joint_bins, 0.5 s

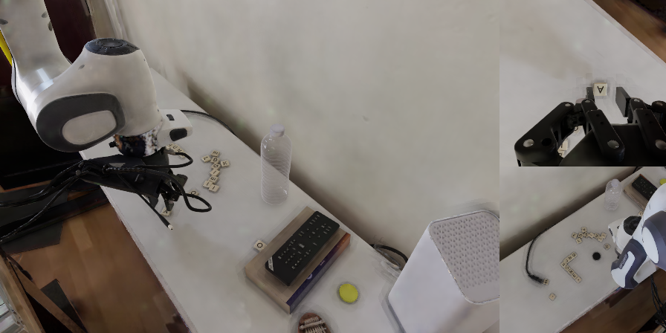R joints -23 34 -2 -149 -17 184 -35, 357 -142 39, 0 0 -100, -47 88 0, 34. Camera 177 -588 575, 51 50 -70, 69 -73 -3

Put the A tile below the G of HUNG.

130 136 126 132 128 133 129 97
